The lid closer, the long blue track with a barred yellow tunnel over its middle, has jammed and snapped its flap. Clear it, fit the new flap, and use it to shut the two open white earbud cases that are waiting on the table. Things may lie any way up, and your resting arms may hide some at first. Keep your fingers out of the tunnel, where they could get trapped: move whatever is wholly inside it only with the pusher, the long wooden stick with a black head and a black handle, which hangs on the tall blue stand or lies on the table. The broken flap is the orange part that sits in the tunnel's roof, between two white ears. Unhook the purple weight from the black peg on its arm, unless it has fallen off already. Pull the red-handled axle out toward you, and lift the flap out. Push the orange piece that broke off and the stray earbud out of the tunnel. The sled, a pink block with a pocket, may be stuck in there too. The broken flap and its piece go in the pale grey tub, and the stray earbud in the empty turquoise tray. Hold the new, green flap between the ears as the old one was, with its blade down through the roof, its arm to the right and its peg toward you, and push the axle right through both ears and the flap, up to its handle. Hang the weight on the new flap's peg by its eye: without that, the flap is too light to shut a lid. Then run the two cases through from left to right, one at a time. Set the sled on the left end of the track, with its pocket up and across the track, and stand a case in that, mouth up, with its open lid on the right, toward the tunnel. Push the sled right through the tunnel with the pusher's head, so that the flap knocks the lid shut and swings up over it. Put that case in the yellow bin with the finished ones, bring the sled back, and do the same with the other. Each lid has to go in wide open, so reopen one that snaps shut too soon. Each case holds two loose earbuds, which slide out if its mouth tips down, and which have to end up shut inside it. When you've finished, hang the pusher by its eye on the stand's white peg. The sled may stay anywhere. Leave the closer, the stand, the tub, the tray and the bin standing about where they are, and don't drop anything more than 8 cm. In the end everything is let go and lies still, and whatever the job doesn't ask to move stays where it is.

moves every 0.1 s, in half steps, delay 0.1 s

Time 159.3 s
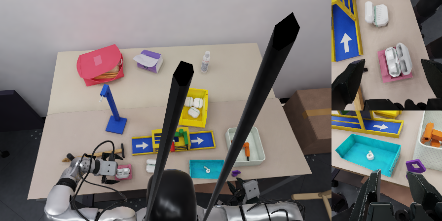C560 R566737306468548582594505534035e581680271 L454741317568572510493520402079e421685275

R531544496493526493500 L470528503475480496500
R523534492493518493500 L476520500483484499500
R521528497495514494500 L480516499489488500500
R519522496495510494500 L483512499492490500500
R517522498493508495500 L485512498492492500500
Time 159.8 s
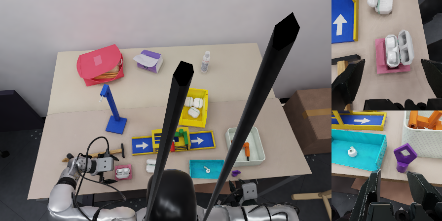C560 R569743307482547586598503519035e582687270 L451745318569572508504507400079e422689277

R519522496493508495500 L487510498492492500500
R517522495494508497500 L487510498492492500500
R516520494494508497500 L489510497492492500500
R517520495494508497500 L489510497492492500500
R513516491493506495500 L489508497493494501500
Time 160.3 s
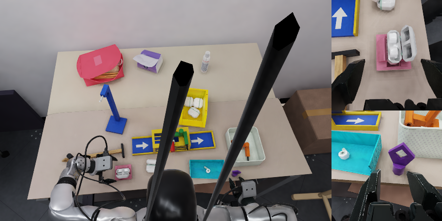C560 R571746310486546588599502515035e582690270 L450746318570571508508503400079e422691278

R510514488492504497500 L492508497496496501500
R508510485492502497500 L492504497
R508510485493502498500 L493504498
R509510483494502497500 L492504497
R509508483494502497500 L493504495
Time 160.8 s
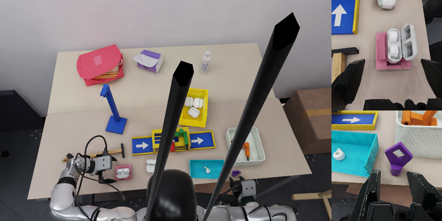C560 R571747311488546588599501513035e582690270 L449747318570571507509501400079e422691278

R506506486 L494502497
R502504490 L496500498
R503502494 L496500498
R502502496
hold
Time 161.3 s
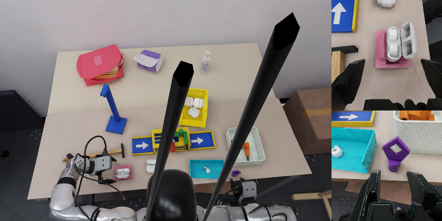C560 R572747310490548587599501511035e582690270 L449747318570571507510501400079e422691278

hold
hold
hold
R498510515499498499500 L513514499
R497520532 L527526500497500500500
R496526537 L533532500
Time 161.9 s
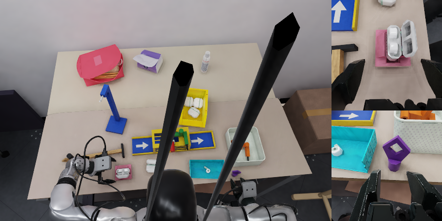C560 R572748310489548587599500513035e582691270 L449748318569572508511501401079e422691278

R500524533 L534532499
R501514521 L530528503
R501508516 L531526501
R501502510500502500493 L523518501
R501500507500502500493 L514510501
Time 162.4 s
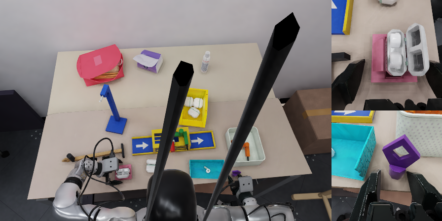C560 R571752315489550586599500513034e582693272 L455754318569572507511499401079e422695280

R500500506501502501476 L508504500500502500490
R503498506501502501479 L507502499501502499490
R503498506501502501488 L507502499501502499494
R500498506501502501488 L507502499
R501498504500500500488 L504502499
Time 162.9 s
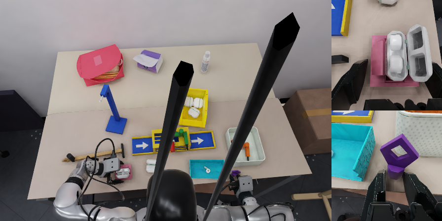C560 R571752315489550586599500513021e582693272 L456755318569572507511499401070e423695280

hold
L503500500500500500478
L503500500500500500478
L500500500500500500488
L500500500500500500489
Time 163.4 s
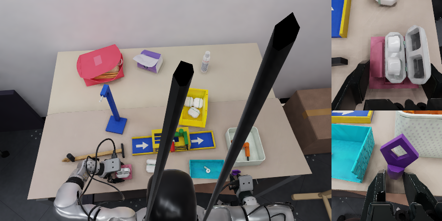C560 R572752316489550586599500513021e582693272 L456755318569572507510500401060e423695280

L500500500500500500489
L500500500500500500489
R500478500
R499454501
R485436495499498499490 L499478501
R468436489496494498490 L500456503500498500490
R438452492490486498490 L504454510501490499490
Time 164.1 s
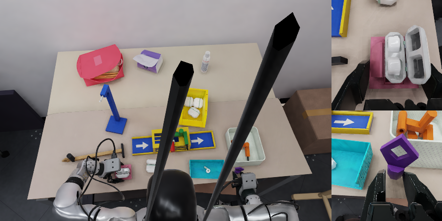C560 R572743316491550586599497512021e582685272 L456754318569572507511499401060e422694279

R421470500486480499490 L512464519503482497490
R411480506486478499490 L512478522503478497490
R413488515489480500490 L509478524503476497490
R411496522491482502490 L509478527503472497490
R411500528493484504490 L510478529504470499490
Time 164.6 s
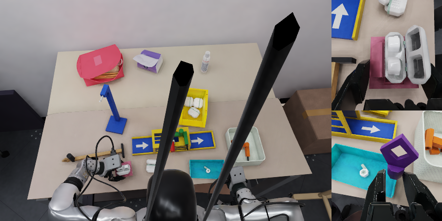C560 R558736318482557580597496524021e580675273 L457749320567572515524498403060e422690277

R438502519496490504490 L508482523504480499490
R450502516499492501490 L510482526504474499490
R448502518500494503490 L511478533504466499490
R437498523503494506490 L515474537503458497490
R440498523503494503490 L515476537503456497490
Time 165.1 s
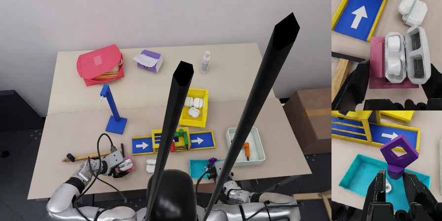C560 R545736323475558578595498531021e581680275 L459747325562573530545499410060e421687277

R441496522506494503490 L513480537503454497490
R443494520506496503490 L513480537504454499490
R444494519506498503490 L513482537503456500490
R447492519507498505490 L517482536503456497490
R450492516507498505490 L517486536503456497490
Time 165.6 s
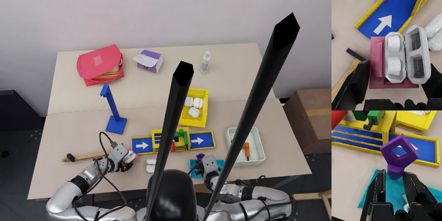C560 R533737328473555579594499533021e581690280 L462745333548573550572500431060e422687278

R455490517508498503490e489546515 L515486537503456497490
R463488515507498502490e490540512 L515486537503456497490
R470486514510500502490 L514486536503456497490
R473484514510500502490 L513488537503454497490
R473486512508500503490 L513490537504456499490
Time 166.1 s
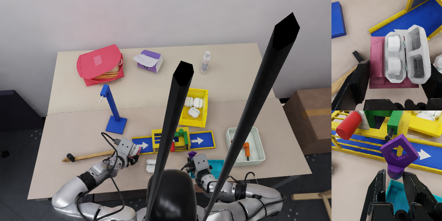C560 R526737330472553580594500533021e579699284 L465745340529573563591500458060e423692283

R475484512508498503490 L513492537504454499490
R477486510508498503490 L507492540506454500490e526550534
R483486508508498503490 L508490541506454497490e531554534
R487486507507498502490 L505490541506454497490
R491486505507498502490 L497486532506468500490
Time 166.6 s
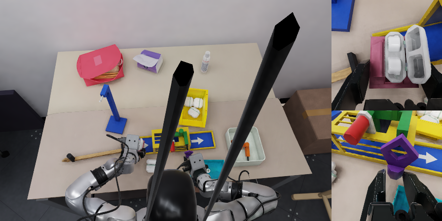C560 R523737331472552581594500533021e577702286 L469747347508573568599499490060e428702290

R490486504506498503490 L499488525507474499490
R490486504506498503490 L499490525507476499490
R490486504506498503490 L508496523507484496490
R490486504506498503490 L501498518506490500490e517528501
R494492503 L498500513507494502490e513528496
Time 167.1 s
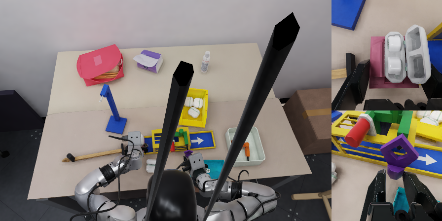C560 R522736331472550582594500533021e577702286 L469748350495573568600499507060e433707293

R496496501 L502500514507498499490
L495494518510496502490
L501494513508498500490
L504492510507500499490
L502490509
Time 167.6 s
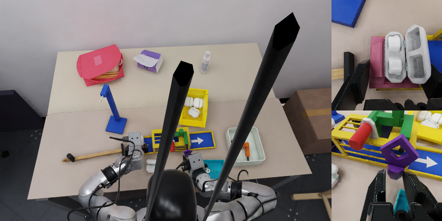C560 R522735331471549582594500533021e577703286 L469751351493573568600500510060e435711293

L504490507
L502490509
L502488509
L504490507
L503492506e504508499
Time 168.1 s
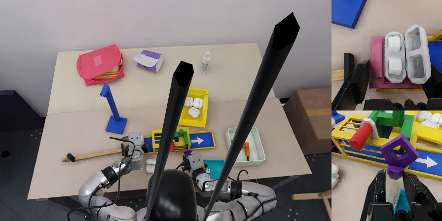C560 R522735331471549582594500533021e577703286 L469751351493572569600500510060e435711292

L503492506
L501494501
hold
hold
hold
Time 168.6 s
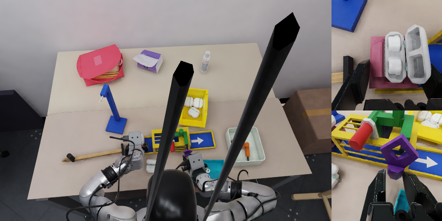C560 R522735331471549582594500533021e577703286 L470750352494571570600499509060e435712292

hold
hold
R504504499499500499490 L500504497494500500490
R506508497497500497490 L500506494492498500490
R507512505 L499510493487498498490
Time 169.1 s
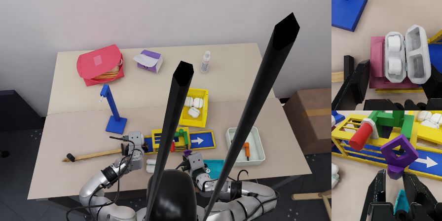C560 R522735331471549582594500534021e577703286 L469750352494572569600500509060e435712292

R505518512 L499508493487498498490
R504518516 L500512494485500498490
R501516516 L500516497485500498490e515514505
R504514516 L500514503487500498490e517520504
R501512516 L501506507494500497490
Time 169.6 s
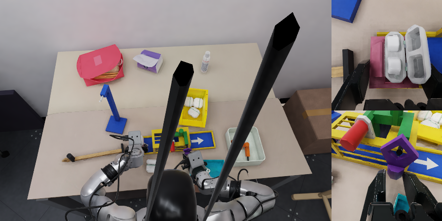C560 R522737334471549582594499534021e576704287 L470753350494579562599499510060e436712293

R501508510 L494500508
R500506511 L498502504506500500490
R501504516 L501506501511500500490
R501504516 L503504500513500502490e508524482
R502508511 L504506499513500502490e508526482
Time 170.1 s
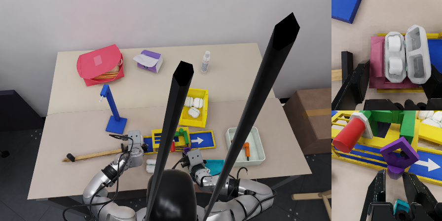C560 R522739336471550582594499534021e575705288 L469753351494577563599499511060e437715292

R502512509 L504508499513502502490
R503512506 L504506499508502500490
R501508501 L504506499
R503504500 L506504497
L504504496
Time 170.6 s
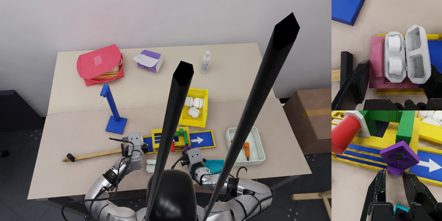C560 R522740338471550582594499534021e575705289 L468754352493572569599499511060e438718290

R501504499 L504504496
R503502497 L504504496
L504504496
L504504496
L503504497
L503504497
L503504497
L503504497
L503504497
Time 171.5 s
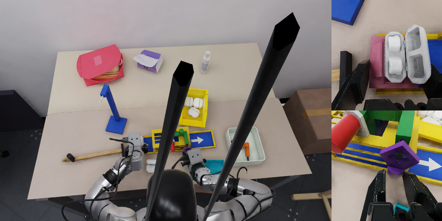C560 R522740338471550582594499533021e575705288 L469754352493572569599499511060e438718289

L501504499
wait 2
R500502503494500500490 L501502499499502501519
R498502507490500498490 L501502499499502501519
R498500507490500498490 L497500500500500500514
R500500506493500498490 L494496503
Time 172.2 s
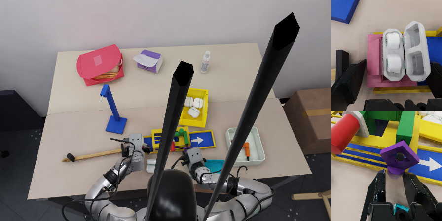C560 R522741338471553580594500534021e575705289 L470754351494573568600499509076e438718289

R500498506 L494472497
R498496507496500501490 L495448491
R498496507 L499424484507500502500
R501496507497500500490 L504414483513500499500
R501496507 L502434487513500499500e494498497
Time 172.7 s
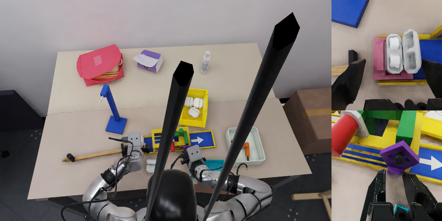C560 R522741338471556578594501534021e574704290 L469747349493572569599500510077e436716289

R501498507 L499432484518500499500e493500490
R500498506 L492426480525500501500
R498498504 L494436484521500502500
R497500503 L468464486513502505500
L441488486502504509500
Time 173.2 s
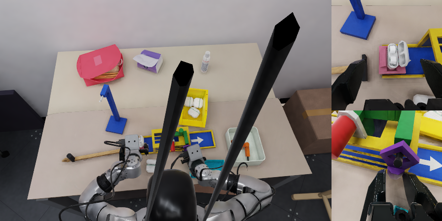C560 R522741339472556578594501534021e574704290 L468734345493563577600500509077e433715286

R500502500 L433494486500506511500
L435492489498506507500
R500502500 L430494489495506507500
L420494490495504510500
R500504500 L417490492497502508500
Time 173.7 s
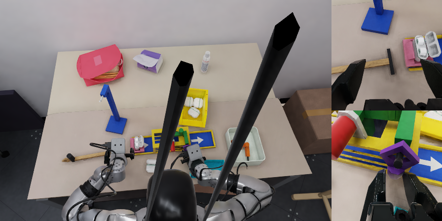C560 R522741339472556578594501534021e574704290 L453735341491566575600508505077e425707276

L415488494498500507500
R499504499 L414484495498498507500
L414482498500496506496
L411480498498494504500
L410480496498492504500
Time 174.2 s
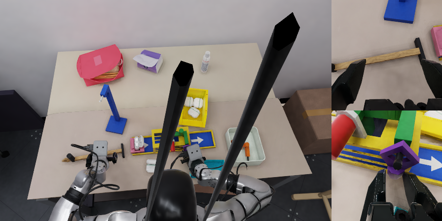C560 R522741339472557577594501533021e574704290 L436736337489571570599511504075e421697267

L408478498500490503486
L407480496500488500486
L408480495499486499492
L410488494500484497482
L420494493503486494482
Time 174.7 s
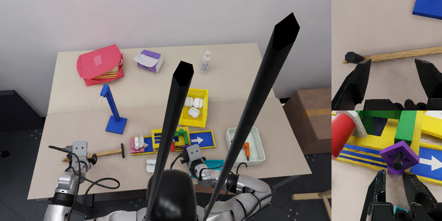C560 R522741339472557577594501534021e574704290 L417735334486574566599508511054e420693262

L431500493505488493490
L442500493505490493500
L458496498503492497500
L465502497504494499500
L473506498506496500500
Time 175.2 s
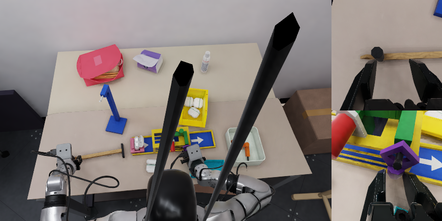C560 R522741339472557577594501534021e574704290 L407737332486574565598503518044e420693261

L476506498507498499500
L478508496
L478506496504498499500
L478508496
L479506498506498500500
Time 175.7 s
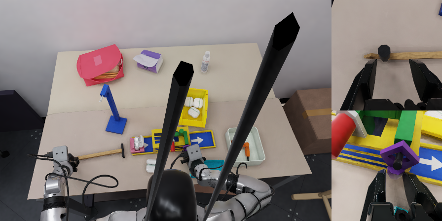C560 R522741339472557577594501534021e574704290 L404739332488573568598500518044e420694261

L483504496
L489498500
L492496500
L493496501
L492496500
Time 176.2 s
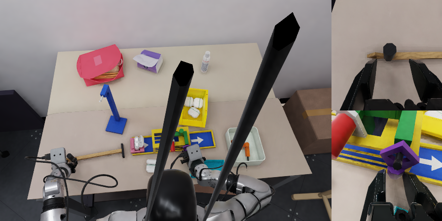C560 R522741339472557577594501534021e574704290 L402740332488571569598499519044e421695260

L492496500
L493496501
L496496501
L497496500
hold
hold
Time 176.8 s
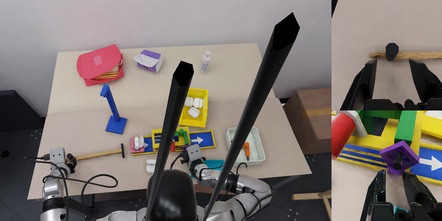C560 R522741339472557577594501534021e574704290 L401740331487571569598500520044e420695260

hold
hold
hold
R500500500500500500514 L498512513
R500500500500500500513 L495526527
R500500500500500500510 L493536525
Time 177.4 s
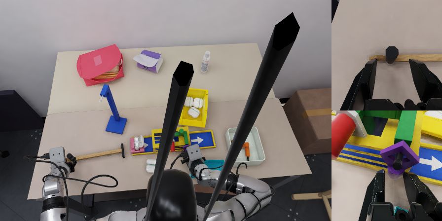C560 R522741339472557577594501534032e574704290 L401739335487569571598499519044e421696262

L491544514493498498500
R509484481 L496538501493498498500
R517470460 L497524500
R522456441 L502516496496500498485
R517448436500498500500 L501508499499500499485
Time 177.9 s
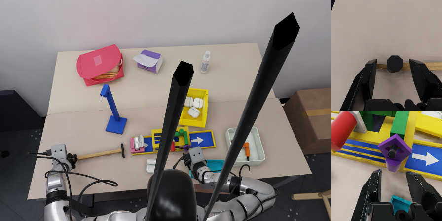C560 R524739335473557577594500533033e576701288 L400744337486571569598500520041e421698266

R507462455 L503508497499500499491
R497480470501486499500 L503506497499500499479
R495496477502476493500 L503506500499500499479
R500504476504466483500 L503504500499502499489
R494510473504460480500 L501504499499500499490
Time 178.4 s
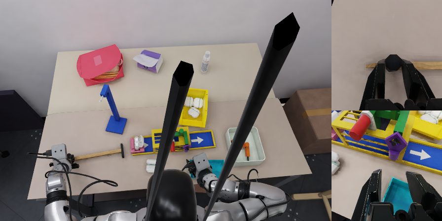C560 R526733327468557576591497541033e580692283 L400745337487571569598499520019e421698267

R494516473504458478500 L501480499500500500490
R494516473504458478500 L501458499500500500490
R497516476502458476500 L510454523500506503490
R495514477502458476500 L522458553503514503490
R495514480502458476500 L527480556500514503490
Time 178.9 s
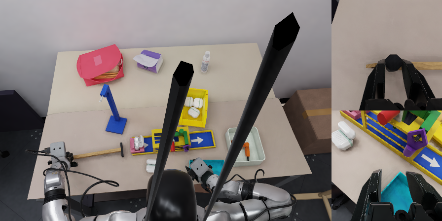C560 R524734323453559566572483567033e581687281 L401739340488570570599500517020e421696268

R495514480502458476500 L520502539493512507490
R494514481504458475505 L515510519494506505490
R494514481504460475505 L517510506494504503490
R492512486504460475505 L516504499
R491510487504460475500 L521498505
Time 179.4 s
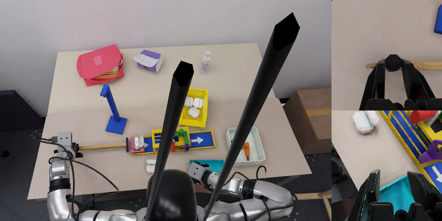C560 R522735319445566551543471585037e580685281 L405738346491572569599503511020e421697274

R489508488504460475500 L520496506
R489510488504460475500 L521494508
R486508488504460475505 L520492506
R485508489505460476505 L522494507
R485506492505460476506 L522494507
